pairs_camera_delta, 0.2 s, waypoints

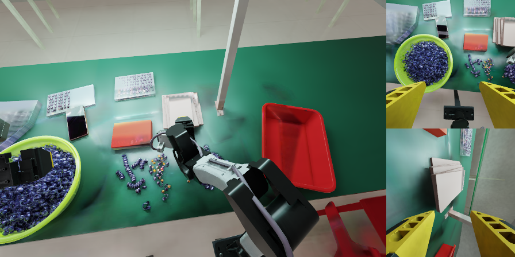R -36 -1 700, -10 -49 86, -7 -86 -50, 61. L -382 82 396, -12 4 99, 97 -19 13, 94. Camera 705, 0 -52 -86

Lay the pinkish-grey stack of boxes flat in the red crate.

R: position x=+0 y=+12 z=+39 rotation rx=-0.2 ry=+0.1 rz=+0.7 grip=-1 | L: position x=+0 y=+0 z=+0
